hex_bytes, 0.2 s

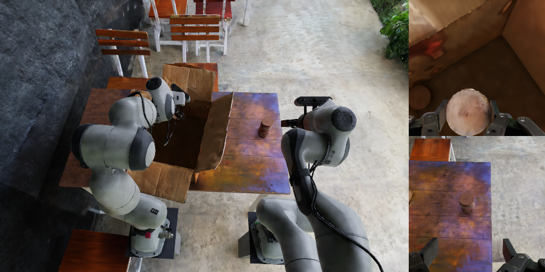R 383 843 527, 3 87 50, 100 -3 -2, 87. L -141 1076 730, 19 96 20, 72 0 -70, 61. Camera 1242, 0 87 49, 100 0 0

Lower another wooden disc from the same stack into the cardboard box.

80080080080080080001783686F8DB7D780D8858B2
